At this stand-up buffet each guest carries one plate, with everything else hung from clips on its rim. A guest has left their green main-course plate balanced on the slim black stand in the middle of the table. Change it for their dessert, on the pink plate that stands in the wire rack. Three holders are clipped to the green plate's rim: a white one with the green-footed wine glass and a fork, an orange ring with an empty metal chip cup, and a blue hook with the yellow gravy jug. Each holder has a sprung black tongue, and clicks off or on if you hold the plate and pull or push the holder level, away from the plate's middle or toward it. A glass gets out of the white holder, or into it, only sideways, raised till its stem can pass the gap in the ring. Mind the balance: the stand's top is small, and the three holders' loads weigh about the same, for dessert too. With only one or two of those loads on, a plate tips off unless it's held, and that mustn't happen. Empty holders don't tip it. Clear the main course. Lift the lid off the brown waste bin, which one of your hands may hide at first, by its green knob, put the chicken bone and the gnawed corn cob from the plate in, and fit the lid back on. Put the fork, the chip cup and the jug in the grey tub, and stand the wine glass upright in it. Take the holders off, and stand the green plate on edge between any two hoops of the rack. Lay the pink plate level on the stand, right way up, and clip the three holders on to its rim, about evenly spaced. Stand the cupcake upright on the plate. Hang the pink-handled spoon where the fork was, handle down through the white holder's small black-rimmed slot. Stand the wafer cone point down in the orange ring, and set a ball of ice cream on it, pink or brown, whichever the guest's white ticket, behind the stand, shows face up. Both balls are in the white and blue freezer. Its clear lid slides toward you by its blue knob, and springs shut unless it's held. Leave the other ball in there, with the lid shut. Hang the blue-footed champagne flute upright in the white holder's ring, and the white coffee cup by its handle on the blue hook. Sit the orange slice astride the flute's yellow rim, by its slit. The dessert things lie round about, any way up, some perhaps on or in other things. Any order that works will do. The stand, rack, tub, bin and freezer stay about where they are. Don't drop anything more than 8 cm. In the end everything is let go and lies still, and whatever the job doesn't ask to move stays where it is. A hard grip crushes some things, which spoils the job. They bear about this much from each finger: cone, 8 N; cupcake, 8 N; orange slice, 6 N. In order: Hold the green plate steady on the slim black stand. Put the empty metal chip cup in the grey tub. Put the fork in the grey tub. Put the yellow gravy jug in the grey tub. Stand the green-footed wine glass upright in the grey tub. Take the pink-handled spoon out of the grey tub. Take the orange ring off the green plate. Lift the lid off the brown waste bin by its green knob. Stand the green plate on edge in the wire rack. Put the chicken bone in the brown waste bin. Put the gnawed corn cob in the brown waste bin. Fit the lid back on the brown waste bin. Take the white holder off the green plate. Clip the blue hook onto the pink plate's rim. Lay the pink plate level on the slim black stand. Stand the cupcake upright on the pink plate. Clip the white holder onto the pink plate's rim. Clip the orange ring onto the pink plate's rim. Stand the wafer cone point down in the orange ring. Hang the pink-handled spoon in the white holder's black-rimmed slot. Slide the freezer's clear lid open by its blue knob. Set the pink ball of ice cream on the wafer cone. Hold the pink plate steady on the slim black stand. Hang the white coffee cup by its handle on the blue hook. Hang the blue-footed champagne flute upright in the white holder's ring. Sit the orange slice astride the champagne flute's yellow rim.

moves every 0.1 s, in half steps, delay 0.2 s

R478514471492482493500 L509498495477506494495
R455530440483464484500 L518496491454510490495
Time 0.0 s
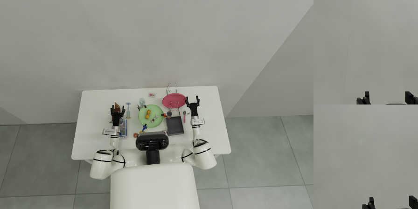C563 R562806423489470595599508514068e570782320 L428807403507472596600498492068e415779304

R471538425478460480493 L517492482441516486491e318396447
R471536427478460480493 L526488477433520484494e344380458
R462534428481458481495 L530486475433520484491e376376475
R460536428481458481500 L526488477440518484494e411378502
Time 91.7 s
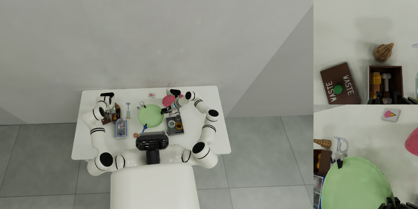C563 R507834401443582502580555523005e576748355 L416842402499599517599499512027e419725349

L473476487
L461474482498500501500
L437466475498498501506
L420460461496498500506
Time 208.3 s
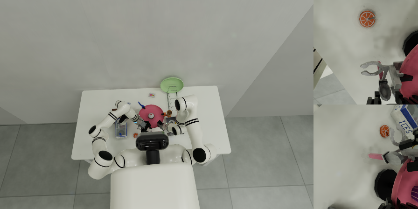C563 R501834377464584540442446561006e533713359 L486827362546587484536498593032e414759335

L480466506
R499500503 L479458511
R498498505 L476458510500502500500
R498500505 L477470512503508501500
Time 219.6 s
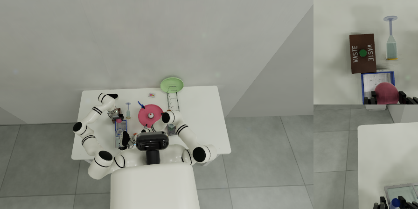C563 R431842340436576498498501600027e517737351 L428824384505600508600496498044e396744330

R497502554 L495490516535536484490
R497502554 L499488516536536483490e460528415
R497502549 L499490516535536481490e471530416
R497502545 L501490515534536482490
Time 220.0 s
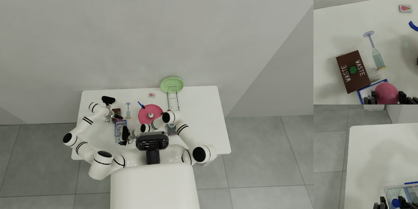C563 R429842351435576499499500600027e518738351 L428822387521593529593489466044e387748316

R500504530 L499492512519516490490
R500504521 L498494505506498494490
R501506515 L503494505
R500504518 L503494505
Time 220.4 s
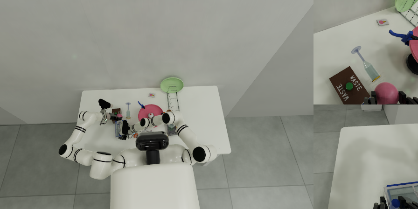C563 R429842359435576499499500600027e518739351 L428822388533586538586489450044e383751306

R516486509 L503494505
R530468502 L504494507
R538456512503500501500 L503496505
R541452517504500500500 L502498504
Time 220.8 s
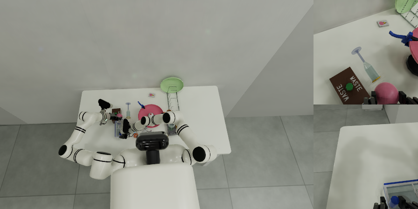C563 R432840359436577497498501600027e520736353 L428821388533586538586489451044e383752306

R548462518507494496500
R549470519512488493500
R576470523518480486500
R598462523522474482500
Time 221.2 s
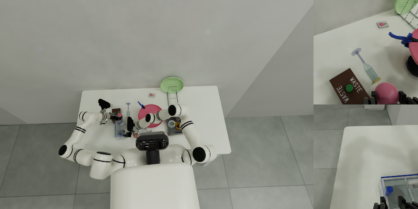C563 R441832361438578498493497600027e527724357 L428821389534586539586489450044e383752306

R607458532525474482493
R606458530523474483493e550422501
R606460530521478484500
R607460532524478485500
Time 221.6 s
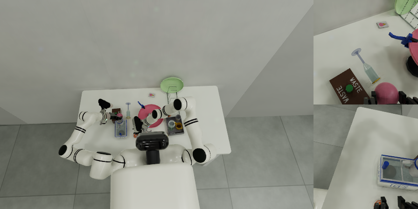C563 R463825364449586499472485595021e534709358 L428821389534586539586489450044e383752306

R608464529527480486500
R606466530529480487500
R607474527535478486500
R607480527544476488500
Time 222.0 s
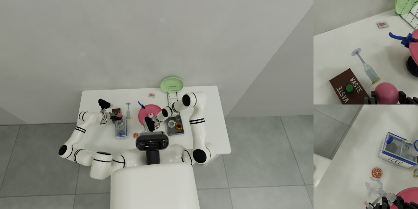C563 R486819368459591507454473585021e542696356 L428821389534586539586489450044e383752306

R601488519547474491500
R595494517551474493500
R552498509530484498500e469518505
R512502496504498500500e475508500
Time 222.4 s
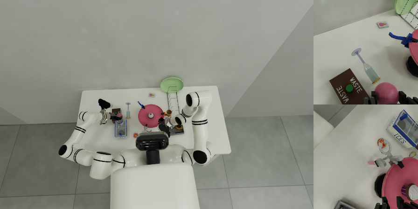C563 R509816373463587532436451560021e543690353 L428821389534586539586489450044e383752306

R493498499
hold
hold
hold
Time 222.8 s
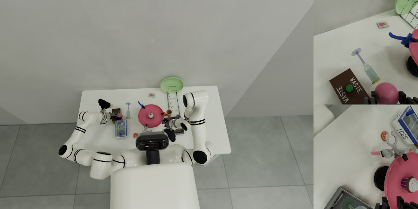C563 R510817372463587533436450558021e540693353 L428821389534586539586489451044e384752306

R489524513 L541488501504512498490
R480548522501500502500 L582476504509522495490
R481558515 L604472504511528492490
R483556511 L601476503511526492490
R482548509 L603474502510524493490
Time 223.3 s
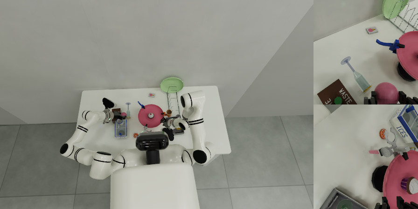C563 R507824377462586534436449558021e538699356 L441817390541583539579489439044e386753309

R486544507 L603474502511526494490
R488536504 L601474503512526493490
R491530505 L601474503512526493490
R496518500500500500493 L601474503511526494490
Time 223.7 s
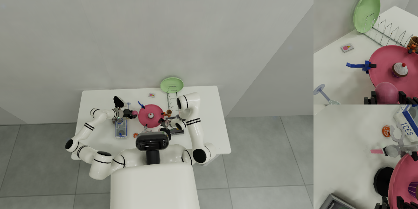C563 R503832380462586534436449558021e535707358 L462812390552577537566491426044e390755316

R501508497500500500493 L601474503511526494490
R503502496500500500495 L600474501511526494490
R503502496 L600474501511526492490
R503502496497500499495 L601474503511526492490
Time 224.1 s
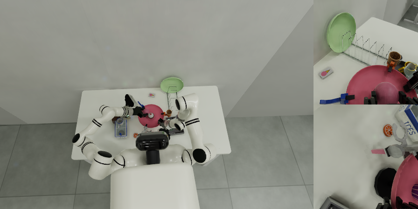C563 R502834380462586534436449558014e534709358 L483806391561572532550496414044e398757324

R504502498 L600474501510524493490
R501500502500500500495 L563484499505514497490
L520496499
L497504499
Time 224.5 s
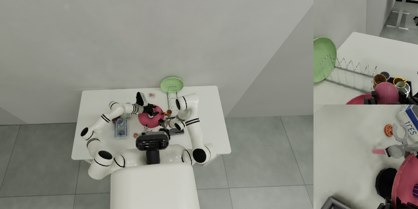C563 R503834380462586534436449558007e534709359 L501801392570567527536500407044e406757331

L497504499e505508497
Le505508497
R501502497500500500493
R499500498500500500493
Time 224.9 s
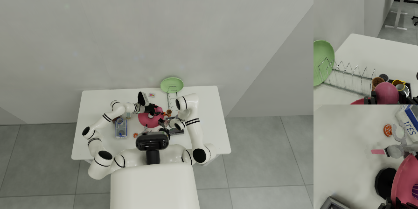C563 R503834380462586534436449558007e534709359 L501801392569567527536500407044e407757332

R499500498500500500494
hold
hold
hold
hold
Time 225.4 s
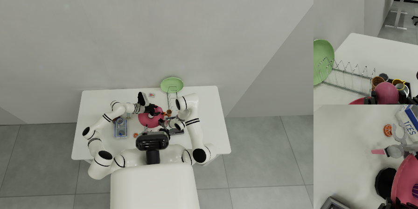C563 R503834380462586534436449558007e534709359 L501802392569567527536500407044e408758332

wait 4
L519510506503500494490
L539522513505500488490
L548528513504500486490
L548526513504500486490
L548526513504500486490
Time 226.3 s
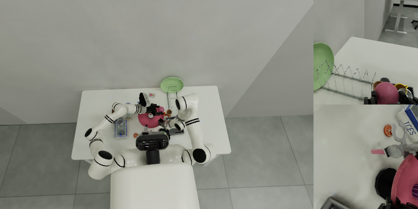C563 R503834380462586534436449558006e534709359 L506805395573562529536501407044e411762330

L549526512504500486490
L531514506502498490490
L527512504500498491490
L527514508502500492490
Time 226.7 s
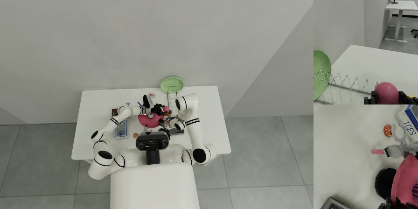C563 R503834380462586534436449558006e534709359 L514810397578555531536501407044e418767329

L529512507502500492490
L522504507501498493490
L513506502
L504512500e497494506
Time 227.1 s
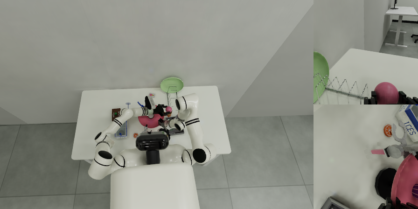C563 R503834380462586534436449558006e534709359 L519813399580551532537501407044e421769328

L501512502e495492507
L497512504
L501506502
L504506498
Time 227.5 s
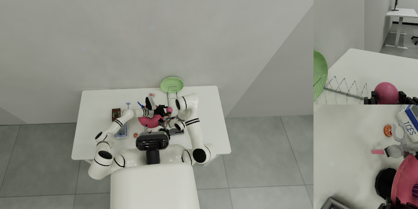C563 R503834380462586534436449558006e534709359 L519816399580551532537501407044e422770328

L502510499
L500510500
Le497492506
Le495492507
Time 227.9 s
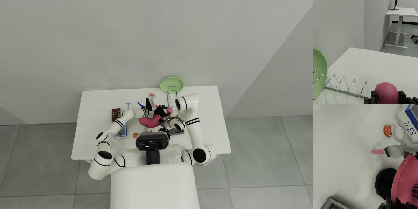C563 R503834380462586534436449558006e534709359 L519818398580551532537501407044e422770328

hold
hold
hold
L501498502500502500514
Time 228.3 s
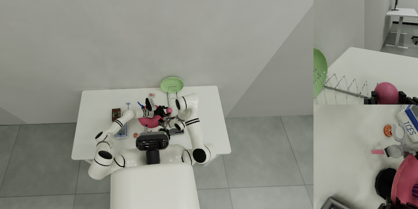C563 R503834380462586534436449558006e534709359 L519818399580550532537500407044e422769328

L501498502500500500510
L500498500500500500508
hold
hold
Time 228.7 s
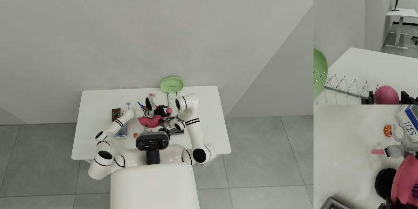C563 R503834380462586534436449558006e534709359 L520817399580550532537501407053e422769329

hold
L483490493
L468480487
L450472483499498503500
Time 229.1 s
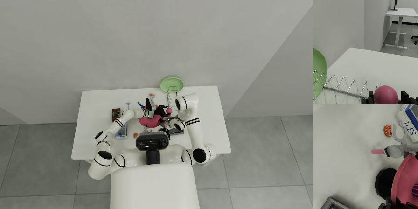C563 R503834380462586534436449558006e534709359 L518816398581550532537500407053e419768328

L442466481498498505500
L432458482496492514506
L428450484490486519506
L415458481495488521500
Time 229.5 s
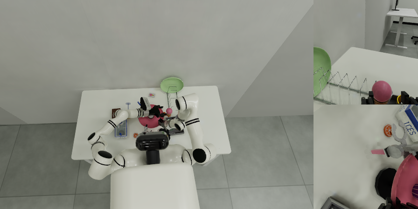C563 R503834380462586534436449558006e534709359 L508809394577554533541497409055e409764326

L404468481495490521500
L394484479492490515500
L392490480493490513500
L392500476492492511500
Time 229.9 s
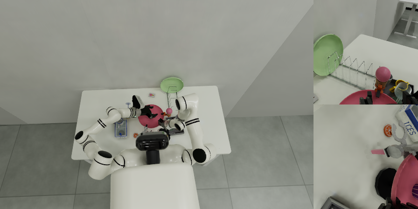C563 R503834380462586534436449558006e534709359 L489801390567565535549497413059e395755323

L395498477494492510500
L392500476491492509500
L394500475491492509500
L392502476491490509505e469482446
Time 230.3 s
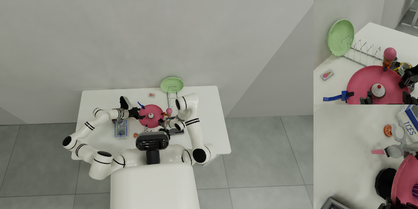C563 R503834380462586534436449558006e534709359 L467801385560572535553496415059e385748314

L394504475491492509505e475486448
L395512477491490509500
L394516479492488511500
L396526478491488514500
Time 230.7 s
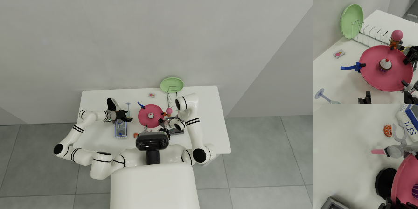C563 R503834380462586534436449558006e534709359 L445802380553577534559495419063e379744304

L399532481492486515500
L402540482492486515500
L401546484493486517500
L443528490495490512500e500508487
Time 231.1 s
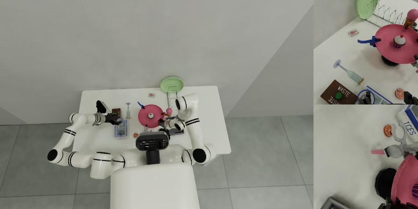C563 R503834380462586534436449558006e534709359 L424809376542584534566498425063e377740297

L485508497e503510496
L504498503
hold
hold
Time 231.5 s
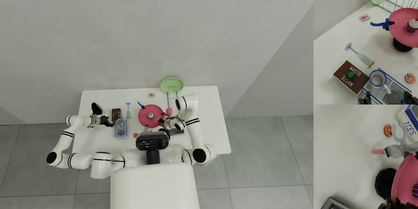C563 R503834380462586534436449558006e534709359 L417812375536587534570499428063e377741295

hold
L510522511
L519544519502498499500
L527554522
L527554524499498498500
L527554524
